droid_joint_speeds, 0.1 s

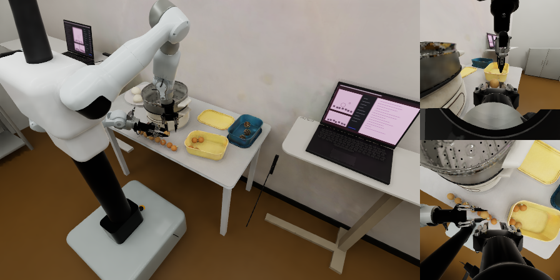R joints 58 72 -124 107 149 -30 18, 390 -133 133, -1 0 -100, 54 -84 -1, 44. L joints 64 -65 7 -96 -8 6 22, 392 -90 87, 49 -82 -30, -86 -51 -1, 36. Camera -252 -836 913, 61 42 -68, 57 -82 0

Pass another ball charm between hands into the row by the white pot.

[0.01, -0.08, -0.06, -0.09, -0.24, -0.17, -0.17, 0.50, 0.06, 0.31, -0.17, -0.01, -0.23, -0.19, 0.27, 0.73]
